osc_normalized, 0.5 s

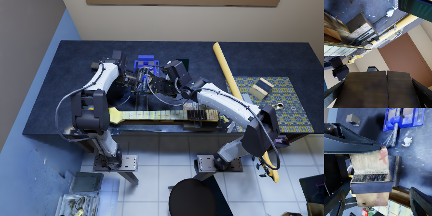R 293 55 219, 45 59 -67, 16 -79 -59, 84. L 317 77 209, 2 -89 -45, 86 -22 47, 79. Camera -178 38 873, 49 -1 -87, 0 -100 1

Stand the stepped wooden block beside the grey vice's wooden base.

[0.038, 0.039, -0.049, 0.003, 0.003, -0.008, -0.69, 0.002, 0.002, -0.008, 0.007, 0.006, 0.000, -0.24]
